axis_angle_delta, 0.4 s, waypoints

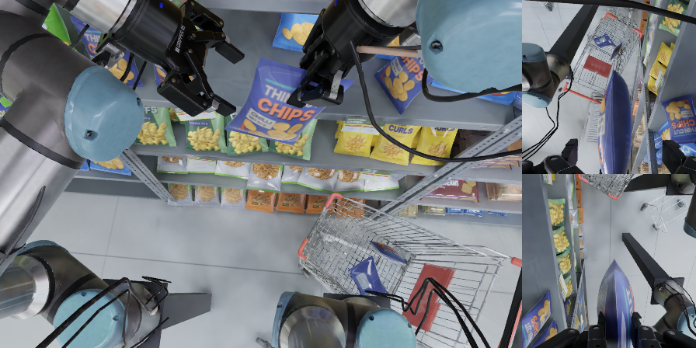R 344 -76 394, -8 40 -91, -100 2 10, 27. L 350 12 388, -11 -70 -70, 99 -4 -11, 87. Camera 75 -41 840, 31 2 -95, 6 -100 0

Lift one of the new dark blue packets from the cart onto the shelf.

right position: 0.0 0.0 0.0; gripper: 0.0
left position: -0.3 -1.9 -2.7; rotation: -0.53 0.66 -0.54 0.6; gripper: 7.9
